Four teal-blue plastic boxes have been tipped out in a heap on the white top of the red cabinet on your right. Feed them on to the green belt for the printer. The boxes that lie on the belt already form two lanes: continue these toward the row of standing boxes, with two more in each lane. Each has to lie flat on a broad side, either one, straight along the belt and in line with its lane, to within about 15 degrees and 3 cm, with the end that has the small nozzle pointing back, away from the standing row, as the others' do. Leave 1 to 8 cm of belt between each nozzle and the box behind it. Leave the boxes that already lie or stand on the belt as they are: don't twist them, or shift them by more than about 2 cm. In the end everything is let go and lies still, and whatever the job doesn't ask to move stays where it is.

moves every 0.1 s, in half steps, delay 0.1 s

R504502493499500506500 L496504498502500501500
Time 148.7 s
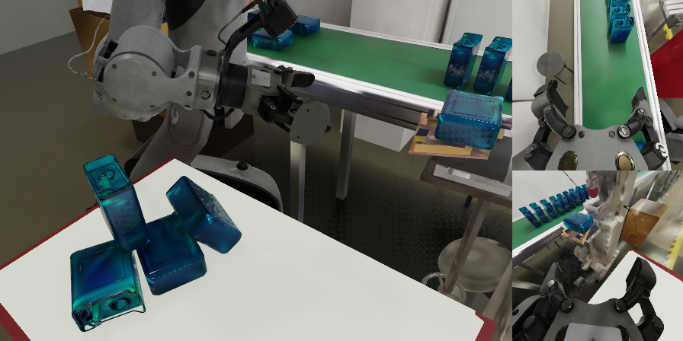C538 R522567370596526507506504400121e429586426 L593562579560560446434499425121e489566614

R508506489500500513500 L494506494504500505500
R514508478497500526500e461456429 L487514491509502509500e484460534
R518510471496500537500e452434404 L482518486512504511500e483446545
R513516471494498545500 L477522488515504515500
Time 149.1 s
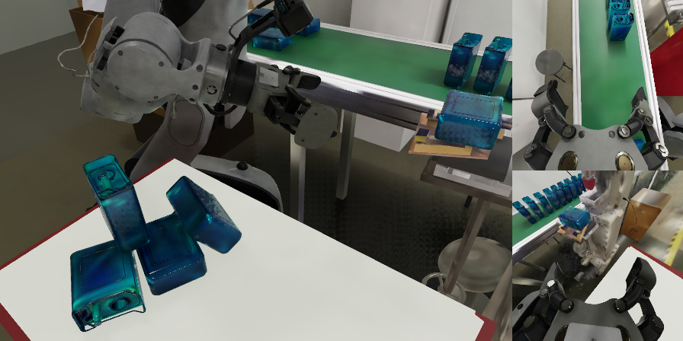C538 R525569365591541506504505400121e426580416 L591564578556565449433499426121e489562617

R512514470495496543500 L479518489515504515500
R509508471496498541500e482406402 L482516488514504512500e500448534
R507504470496498541500e483392405 L482518486514504512500e498438538
R501510473494496545500 L481520490515504515500
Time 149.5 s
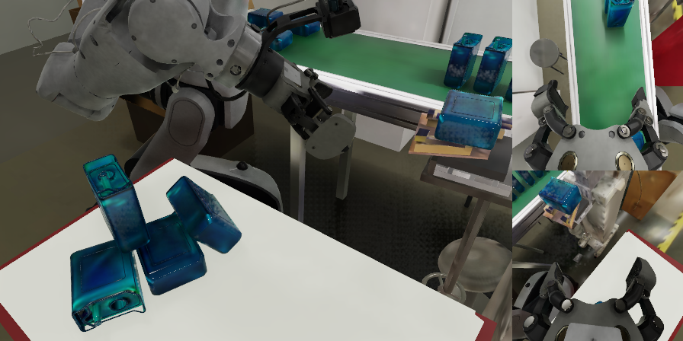C538 R526571360576565506503505400121e423564398 L588568575549574454432500427121e488553623

R497510471495498543500 L482516491513504514500
R495504472494500540500e513386434 L483514489514502512500e512446524
R492502473494500540500e518378441 L483516489514502512500e513438527
R486506475494498545500 L482518491516504513500
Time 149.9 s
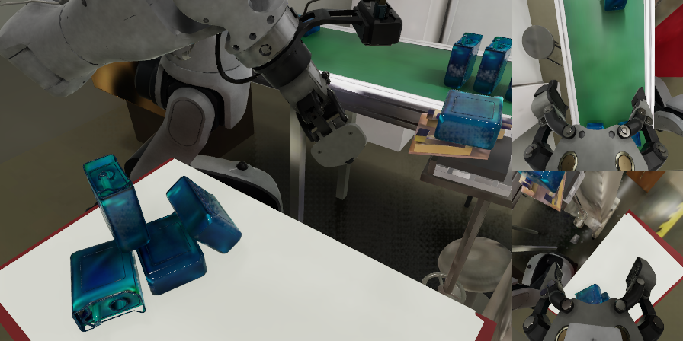C538 R525572355554584504502503400121e425544385 L585570573542582461431500428121e491544628

R484506475497498544500 L482516491513504514500
R483502477495500543500 L483514489513504514500
R478502477495500543500 L483516489513504514500e527446512
R476500481495500543500 L483516489513504514500e527442512
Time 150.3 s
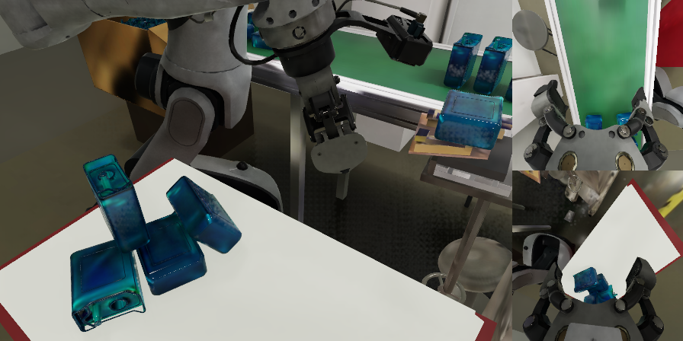C538 R522573351527596503502503400121e433524378 L582573571533589468430500429121e496536631

R473502479495500543500 L482516491516504513500
R466500479497500535500 L482514491516504513500
R454496475496500529500 L483514489513504514500
R442492478495500513500 L483516489513504514500
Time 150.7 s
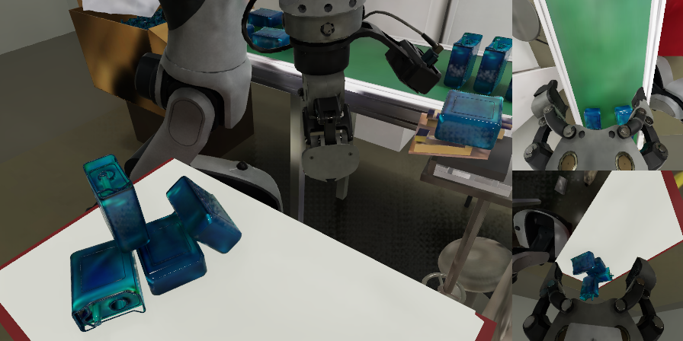C538 R515574347503600502502502400121e439510377 L578576569524594476428501431121e502527632

R432492482 L483518489513504514500
R430492490e440488518 L482518488513504514500
R432492495e443476522 L481518490513502514500
R436490502 L482516491512502511500
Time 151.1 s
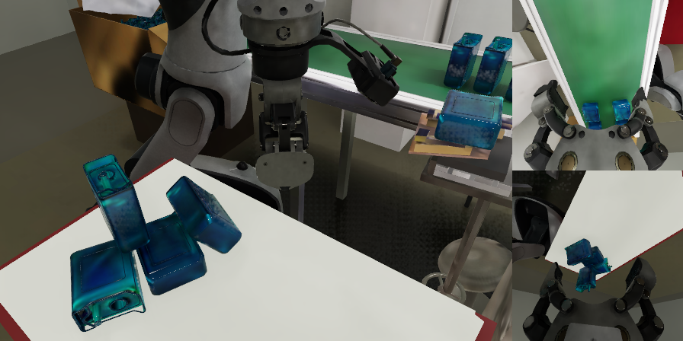C538 R501573345501600501502501400121e432504380 L575579567515598484427500432121e509522631

R444490502 L486514492510504510500
R453492502 L488512493509504509500e526474494
R470496500e496442525 L492508498506500506500
R476496503e505438525 L493506496504500505500
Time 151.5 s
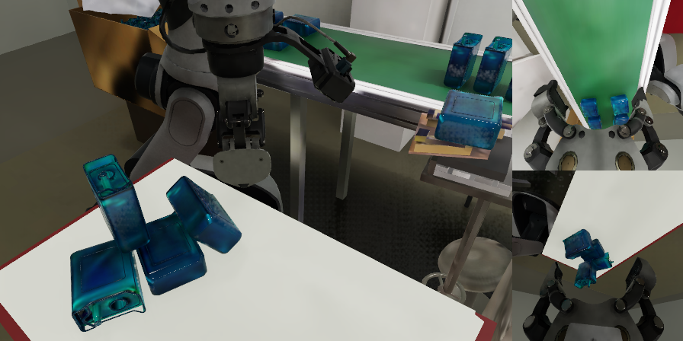C538 R493572346503600501502501400121e425497385 L573581566509599490426500433121e514518630

R468498501 L493506496504502505500
R471500503 L493506496504502505500
R479500505e502468517 L495506497
R485498503e507464517 L494506499503500504500
